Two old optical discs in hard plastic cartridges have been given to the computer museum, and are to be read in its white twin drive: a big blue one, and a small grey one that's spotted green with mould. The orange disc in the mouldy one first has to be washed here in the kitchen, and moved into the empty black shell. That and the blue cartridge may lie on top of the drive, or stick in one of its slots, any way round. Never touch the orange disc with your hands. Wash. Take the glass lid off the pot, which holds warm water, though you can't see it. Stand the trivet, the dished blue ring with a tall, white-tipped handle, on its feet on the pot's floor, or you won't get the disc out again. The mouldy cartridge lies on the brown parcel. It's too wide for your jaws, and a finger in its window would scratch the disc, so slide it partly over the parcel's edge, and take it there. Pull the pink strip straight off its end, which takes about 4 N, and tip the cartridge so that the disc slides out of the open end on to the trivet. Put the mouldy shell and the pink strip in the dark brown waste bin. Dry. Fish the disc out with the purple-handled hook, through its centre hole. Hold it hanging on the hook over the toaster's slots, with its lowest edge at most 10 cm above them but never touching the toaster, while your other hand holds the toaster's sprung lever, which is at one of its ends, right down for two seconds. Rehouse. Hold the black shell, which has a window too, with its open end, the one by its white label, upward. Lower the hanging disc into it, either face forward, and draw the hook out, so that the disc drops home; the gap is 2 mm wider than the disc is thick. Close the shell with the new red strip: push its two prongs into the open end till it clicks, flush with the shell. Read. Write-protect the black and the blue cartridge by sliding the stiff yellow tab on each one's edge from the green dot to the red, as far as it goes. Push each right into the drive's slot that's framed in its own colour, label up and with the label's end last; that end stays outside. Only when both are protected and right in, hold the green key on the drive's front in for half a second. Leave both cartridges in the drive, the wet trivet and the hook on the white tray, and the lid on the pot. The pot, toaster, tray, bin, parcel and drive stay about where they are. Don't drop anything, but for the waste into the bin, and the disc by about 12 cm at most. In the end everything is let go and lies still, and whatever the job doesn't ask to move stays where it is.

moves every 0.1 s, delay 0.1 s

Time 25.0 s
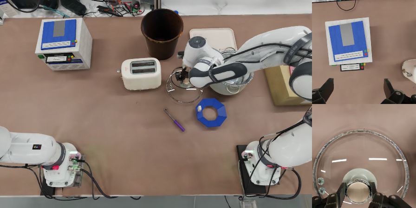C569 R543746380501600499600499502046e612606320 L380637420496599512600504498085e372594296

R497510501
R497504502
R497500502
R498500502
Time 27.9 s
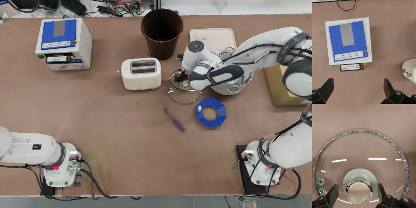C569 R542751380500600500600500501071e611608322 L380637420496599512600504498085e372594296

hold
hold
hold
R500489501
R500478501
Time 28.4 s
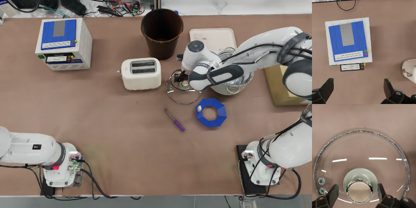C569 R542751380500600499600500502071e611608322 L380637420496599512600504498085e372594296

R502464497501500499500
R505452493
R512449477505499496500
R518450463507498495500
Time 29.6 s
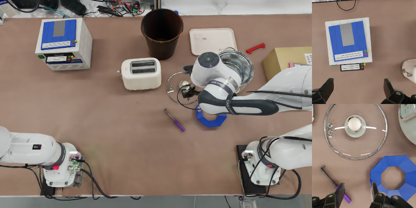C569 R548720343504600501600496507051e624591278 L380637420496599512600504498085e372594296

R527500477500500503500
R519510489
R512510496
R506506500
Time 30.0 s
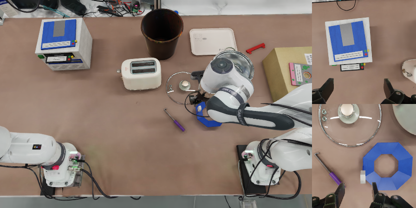C569 R555719335502600498600498508051e630591267 L380637420496599512600504498085e372594296

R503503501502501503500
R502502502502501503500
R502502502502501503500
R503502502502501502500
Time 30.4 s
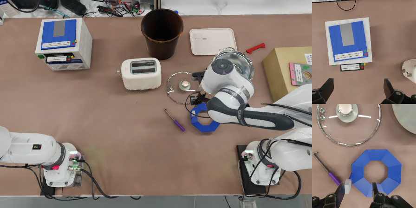C569 R555720334502600498600498508051e630591267 L380637420496599512600504498085e372594296

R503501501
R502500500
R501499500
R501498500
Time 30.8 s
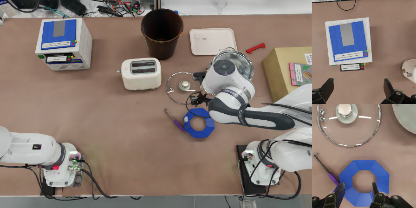C569 R556721335500600499600500507051e631591267 L380637420496599512600504498085e372594296

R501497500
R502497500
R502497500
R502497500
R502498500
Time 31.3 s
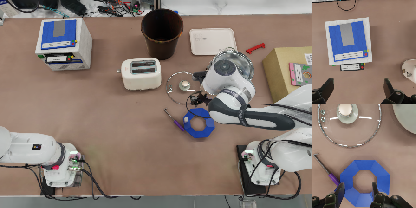C569 R556720335500600499600500508051e631591267 L380637420496599512600504498085e372594296

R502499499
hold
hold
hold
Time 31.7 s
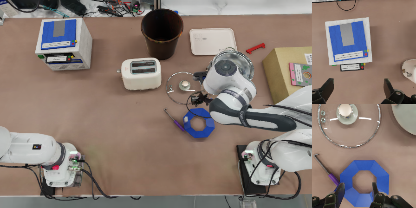C569 R556720335500600500600500507051e631591266 L380637420496599512600504498085e372594296

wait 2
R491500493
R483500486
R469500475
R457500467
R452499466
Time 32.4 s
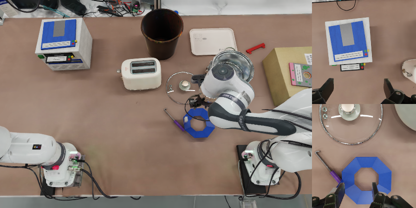C569 R553720330501600501600499507051e631592265 L380637420496599512600504498085e372594296

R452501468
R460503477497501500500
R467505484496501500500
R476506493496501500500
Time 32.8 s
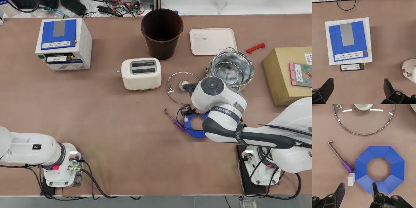C569 R543719321500600503600500508051e630592264 L380637420496599512600504498085e372594296

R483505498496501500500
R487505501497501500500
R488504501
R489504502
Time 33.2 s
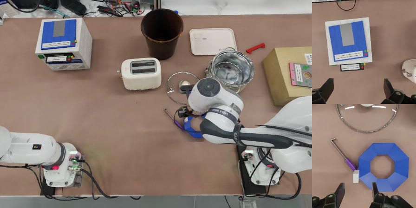C569 R540719319500600502600500507051e629592266 L380637420496599512600504498085e372594296

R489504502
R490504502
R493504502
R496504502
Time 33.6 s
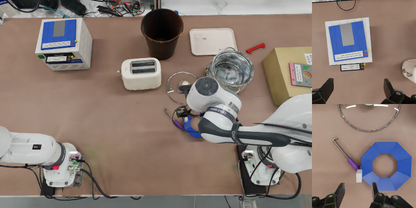C569 R538719319499600500600501506051e627591268 L380637420496599512600504498085e372594296

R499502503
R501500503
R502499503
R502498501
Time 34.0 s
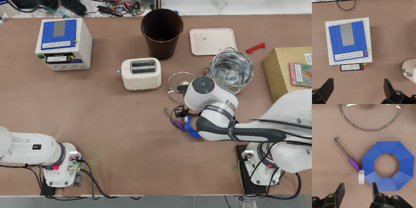C569 R537721319500600499600500506051e626591270 L380637420496599512600504498085e372594296

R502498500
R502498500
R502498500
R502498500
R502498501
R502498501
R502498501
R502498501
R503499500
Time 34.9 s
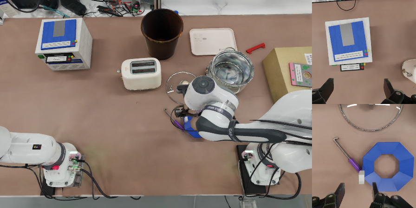C569 R537720319500600500600500507051e626591270 L380637420496599512600504498085e372594296

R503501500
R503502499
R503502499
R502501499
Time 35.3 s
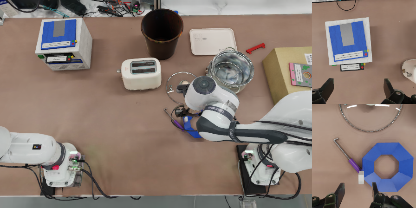C569 R537720320500600500600500507051e626591269 L380637420496599512600504498085e372594296

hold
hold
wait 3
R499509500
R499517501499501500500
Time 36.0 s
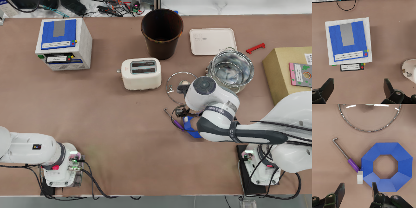C569 R538720319500600500600500507051e626591269 L380637420496599512600504498085e372594296

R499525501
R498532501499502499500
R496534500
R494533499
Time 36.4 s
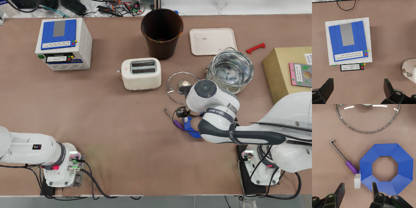C569 R539724320500600503600500505051e625591271 L380637420496599512600504498085e372594296

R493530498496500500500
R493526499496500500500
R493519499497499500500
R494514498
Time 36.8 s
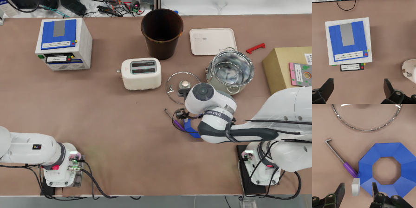C569 R539731320500600502600500504051e622592276 L380637420496599512600504498085e372594296

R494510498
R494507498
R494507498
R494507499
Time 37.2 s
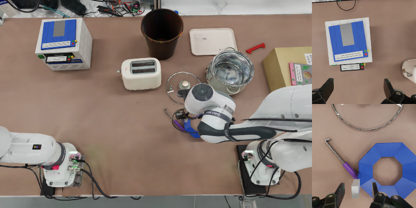C569 R539732320500600502600500505051e620592278 L380637420496599512600504498085e372594296

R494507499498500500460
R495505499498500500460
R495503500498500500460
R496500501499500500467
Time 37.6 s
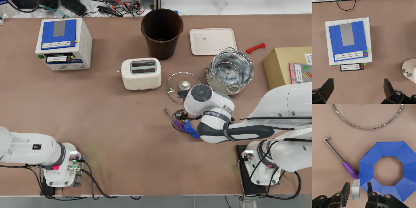C569 R538734320500600501600500505026e619592279 L380637420496599512600504498085e372594296

R497498501500500500483
R499498500500500500488
R501498500500500500488
R502498500500500500488
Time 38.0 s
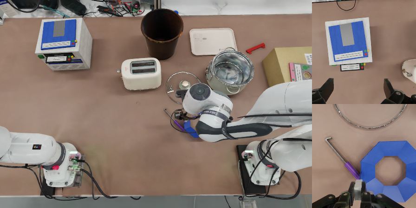C569 R537734320500600500600500505013e619592281 L380637420496599512600504498085e372594296

R502498500
R502498500
R502498500
R502498500
R502498500
R502498500
R502498500
R502498500
R502498499
R501498499
R501498499
R501498499
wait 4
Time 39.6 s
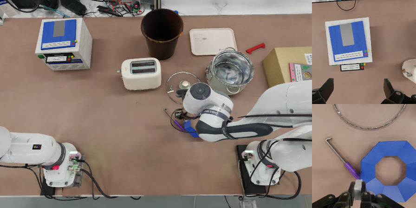C569 R537734320500600500600500505013e619592280 L380637420496599512600504498085e372594296

R501501498
R501501498
R501501499
hold
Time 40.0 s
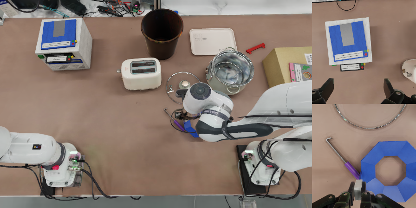C569 R537734320500600500600500505013e619592280 L380637420496599512600504498085e372594296

hold
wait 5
R499490501
R499480500
R502466504
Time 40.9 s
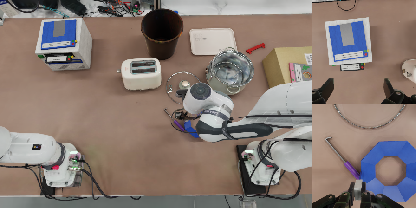C569 R538733320500600499600500505013e620592279 L380637420496599512600504498085e372594296

R503456507
R507448517
R510446524501501499490
R516442535
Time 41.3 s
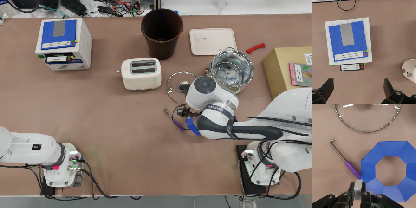C569 R540722322500600500600500505013e625591271 L380637420496599512600504498085e372594296

R520439542500502500490
R524439549499503500490
R528440554499503500490
R533446559499504499490
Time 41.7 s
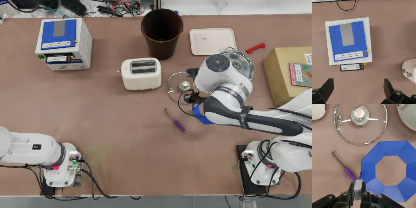C569 R546704333499600500600501504013e632592263 L380637420496599512600504498085e372594296

R536452564499505499490
R541464569500505498490
R545473574500505497490
R550485577500505496490
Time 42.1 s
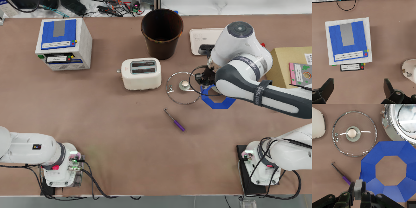C569 R557689349496600499600504500013e635592261 L380637420496599512600504498085e372594296

R551494580500505495490
R550505582499504495490
R548512584499504495490
R544518583498503495490
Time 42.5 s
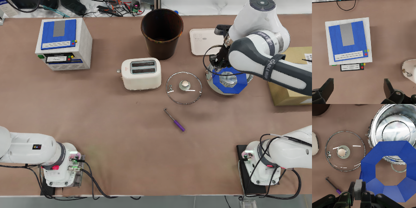C569 R572685368496600501600504495013e634591266 L380637420496599512600504498085e372594296

R541520583499502495490
R533529573499501495490
R527538564499500495490
R517544546499500495490
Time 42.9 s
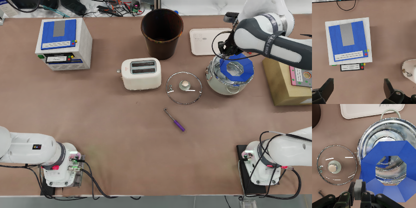C569 R583688386496600500600504493013e631591278 L380637420496599512600504498085e372594296

R511547533500500496490
R507541524500500496490
R507534519501500496490
R508525515501500495490
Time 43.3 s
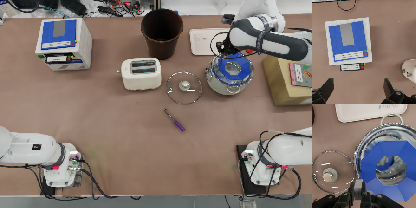C569 R584698392496600498600504493013e629591287 L380637420496599512600504498085e372594296

R509518514501500495490
R509514513501500496490
R508513513501500496490
R508513513501500496490
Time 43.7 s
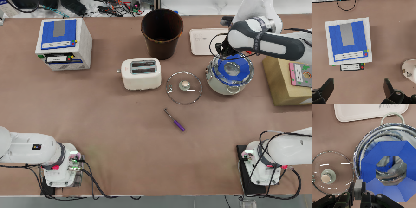C569 R585701392497600498600503493013e629591289 L380637420496599512600504498085e372594296

R508513513501500496490
R507512512501501497490
R504509509
R502505506
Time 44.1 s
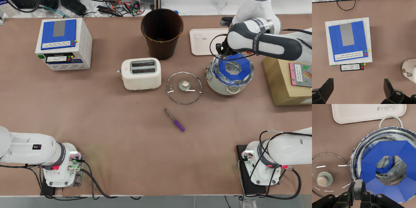C569 R587703394499600499600501495013e628592291 L380637420496599512600504498085e372594296

R499500504
R498496502
R498495501
R499496500
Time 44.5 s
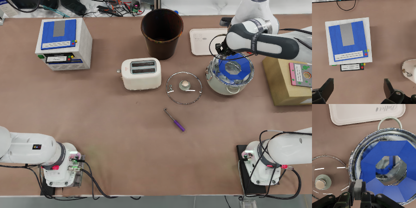C569 R587705396500600500600500493013e628592292 L380637420496599512600504498085e372594296

R501498498
R502499497
R502500497
R502500497
R502500497
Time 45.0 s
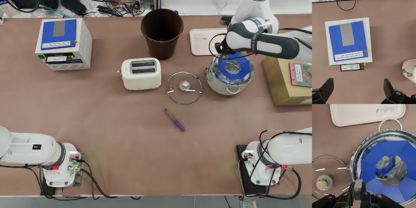C569 R586704396500600500600500493013e628592292 L380637420496599512600504498085e372594296

R501499498
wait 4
R501502500501500500490
R501505500502500501490
R500508500503500501490
R500511500503500501490
R500515500503500501490
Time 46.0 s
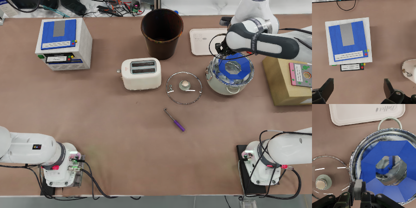C569 R586704396500600500600500493013e628592292 L380637420496599512600504498085e372594296

R500517500503500501490
R500518500
R500519501
R499520501
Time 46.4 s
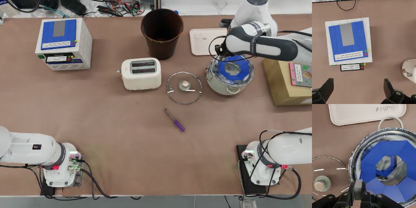C569 R587707395500600501600501493013e628592293 L380637420496599512600504498085e372594296

R499521502
R498524502
R498525503
R498527503
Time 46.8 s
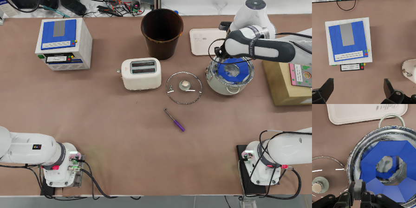C569 R587711395500600501600501493013e628592294 L380637420496599512600504498085e372594296

R498528502
R498526501
R498524500
R498521500
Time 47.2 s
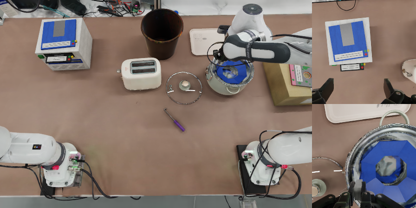C569 R587717395500600501600501493013e627593297 L380637420496599512600504498085e372594296

R498518499
R498514500
R498511500
R498508500
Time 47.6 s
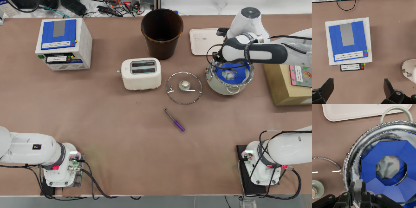C569 R587720395500600501600501493013e627594298 L380637420496599512600504498085e372594296

R498508501
R498507501
R498507501
R498507500
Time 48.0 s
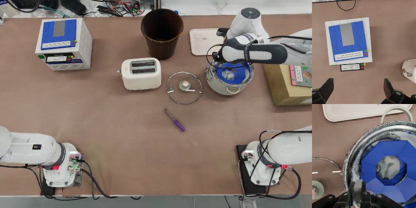C569 R587721395499600502600501493013e627594298 L380637420496599512600504498085e372594296

R498506499
R499503499
hold
hold
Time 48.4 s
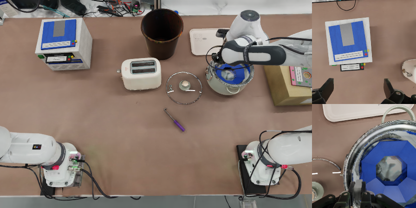C569 R587722395499600503600501493013e626594299 L380637420496599512600504498085e372594296

hold
R500500500500500500533
R500500500500500500533
R500500500500500500533
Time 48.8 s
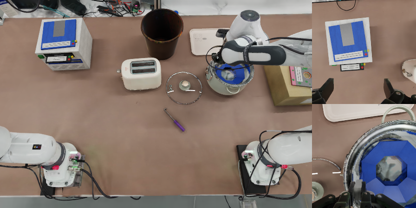C569 R587722395499600503600501493019e626594299 L380637420496599512600504498085e372594296

R500500500500500500521
R500500500500500500509
hold
hold
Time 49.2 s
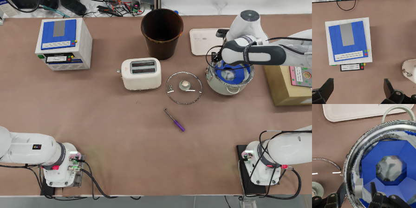C569 R587722395499600503600501493046e626594298 L380637420496599512600504498085e372594296

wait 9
R500490500
R500479499
R502463499
R504448498499502500500
R519451495499509500500
R533459493499516501500
R553476489498525501539
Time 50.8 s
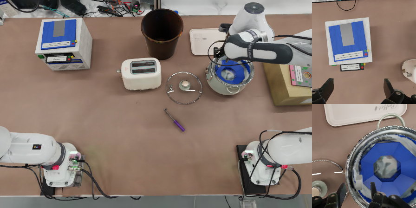C569 R589712396500600504599500489046e628592294 L380637420496599512600504498085e372594296

R567489486497532502539
R576497483497537502537
R579500481498540503525
R578500480498541503513
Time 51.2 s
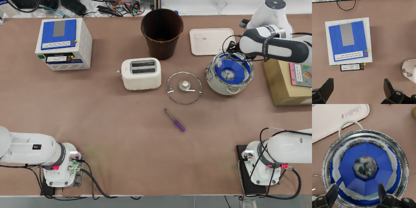C569 R609710395501600502591500458078e631591288 L380637420496599512600504498085e372594296

R577499481499541503500
R575499482500541503500
R575500483500541502500
R575501484501541502500
